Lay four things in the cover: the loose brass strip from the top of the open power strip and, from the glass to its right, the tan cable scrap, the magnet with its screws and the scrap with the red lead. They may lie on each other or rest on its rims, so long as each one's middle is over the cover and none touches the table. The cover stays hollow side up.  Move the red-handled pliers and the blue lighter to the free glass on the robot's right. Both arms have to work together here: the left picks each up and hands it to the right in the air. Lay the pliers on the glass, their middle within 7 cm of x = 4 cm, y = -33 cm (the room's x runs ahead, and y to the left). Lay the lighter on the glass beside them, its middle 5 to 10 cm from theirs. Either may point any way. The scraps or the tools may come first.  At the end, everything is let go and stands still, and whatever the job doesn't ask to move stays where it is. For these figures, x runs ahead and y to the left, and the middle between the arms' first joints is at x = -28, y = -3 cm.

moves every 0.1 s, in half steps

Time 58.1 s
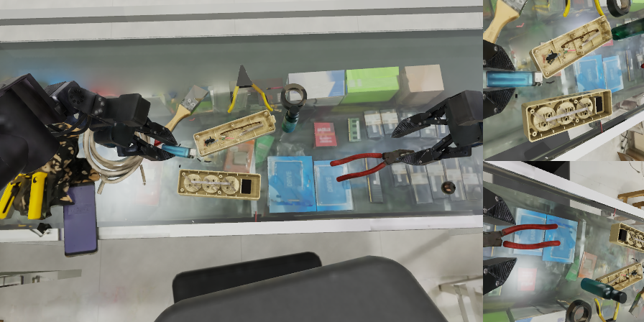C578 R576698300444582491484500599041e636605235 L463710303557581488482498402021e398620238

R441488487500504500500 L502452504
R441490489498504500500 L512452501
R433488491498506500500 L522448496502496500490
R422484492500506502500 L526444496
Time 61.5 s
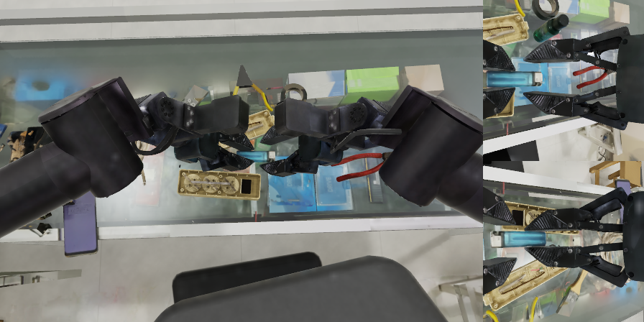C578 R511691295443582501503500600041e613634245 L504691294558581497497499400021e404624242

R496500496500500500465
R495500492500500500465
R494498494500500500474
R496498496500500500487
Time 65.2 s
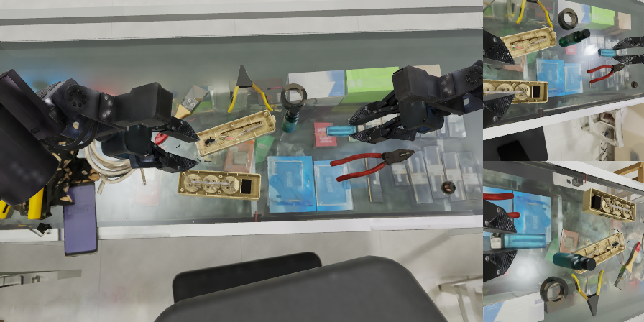C578 R557698309442582497496501600021e629618238 L479676292558581497497499400037e389612229

R558518525502498498490 L496502502
R574524530
R545514520
R529528512500500500490
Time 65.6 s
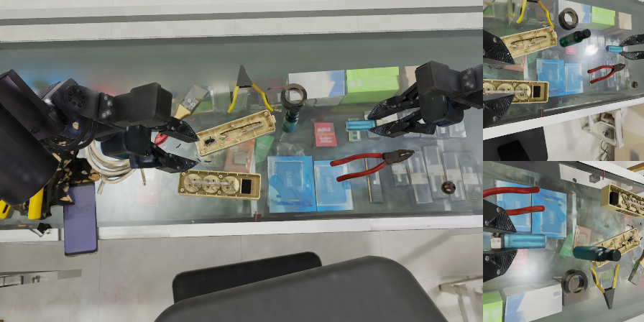C578 R567701313443582497495500600021e629618238 L479676292558581497497499400037e389612229

R523540510
R525544508
R519534510500498500490
R513524507
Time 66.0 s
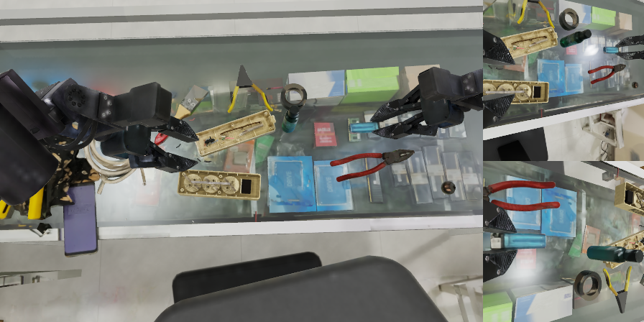C578 R571709315443582496493500600020e625623240 L479676293558581497497499400037e389612229

R507520507
R504518502
R502518500
R502516502
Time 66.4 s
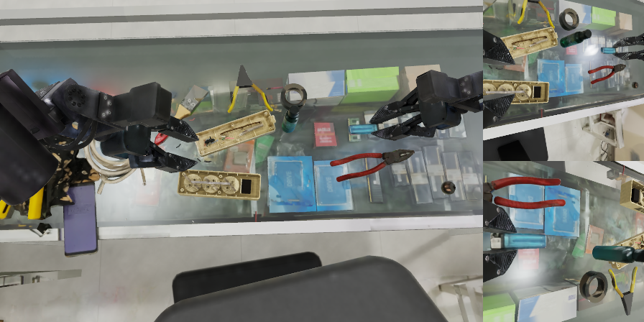C578 R572713315443582496493500600020e623625241 L479676293558581497497499400037e389612229

R502514504
R500512502
R502512502
R502512502
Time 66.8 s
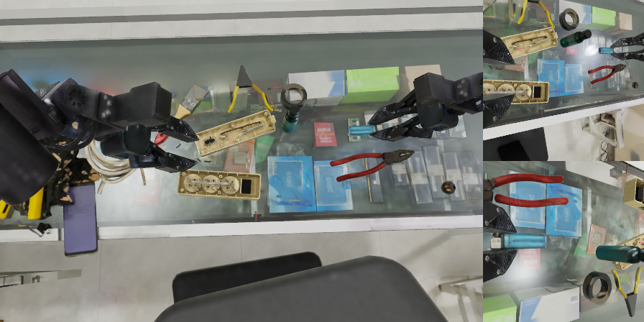C578 R572715315443582496493500600020e622626241 L479676293558581497497499400037e389612229

R502506502
hold
hold
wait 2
R502500502500500498522
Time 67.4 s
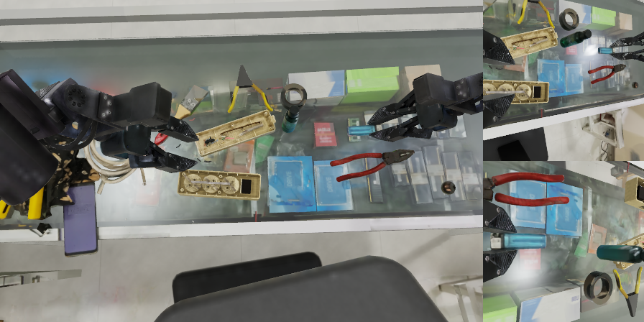C578 R572716315443582496493500600022e622627241 L479676293558581497497499400037e389612229

R502500502500500498522
R508482501500500500518
R518466501500500500507
R532438503
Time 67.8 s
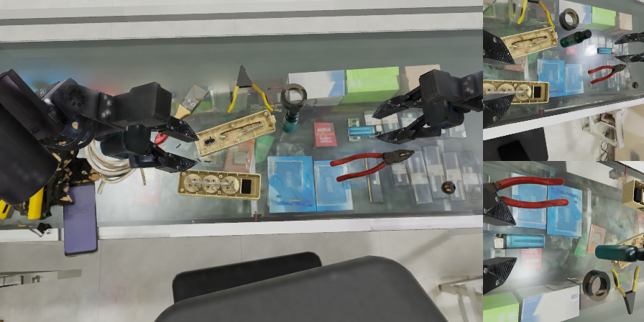C578 R574711315443582496493500600041e624624241 L479676293558581497497499400037e389612229

R538420503
R538428505
R530442502
R514470499
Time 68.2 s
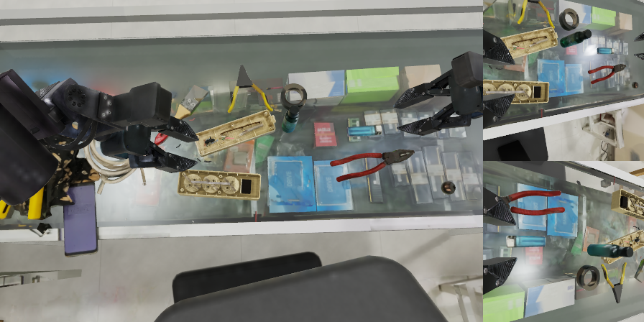C578 R580698316443582496493500600041e630616239 L479676293558581497497499400037e389612229

R506490500
hold
hold
hold
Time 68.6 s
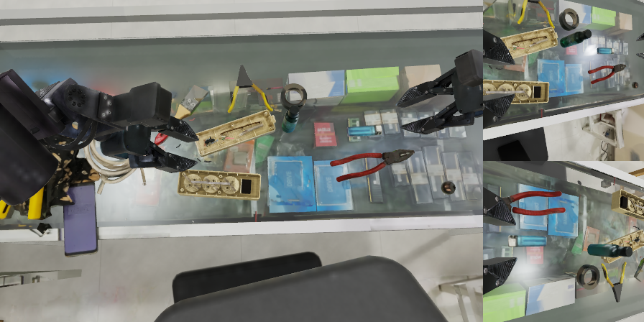C578 R581697316443582496493500600041e630615239 L479676293558581497497499400037e389612229

hold
hold
hold
hold
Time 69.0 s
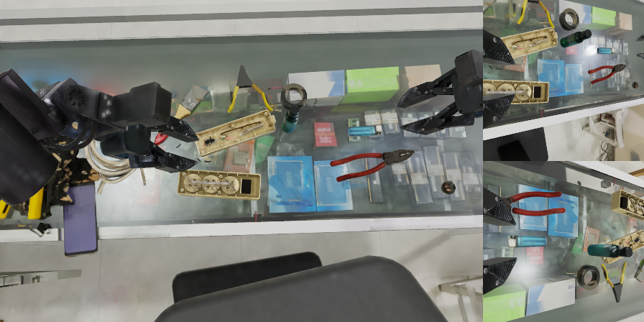C578 R581697316443582496493500600041e630615239 L479676293558581497497499400037e389612229

hold
hold
hold
hold
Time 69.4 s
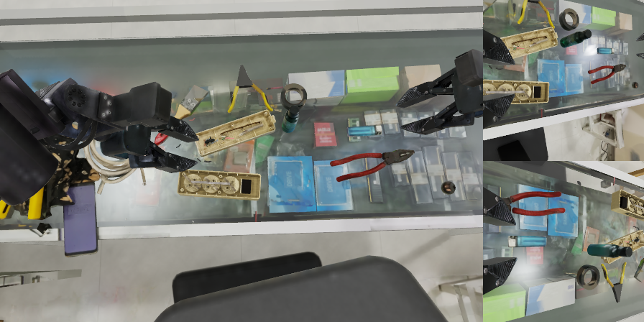C578 R581697316443582496493500600041e630615239 L479676293558581497497499400037e389612229

done
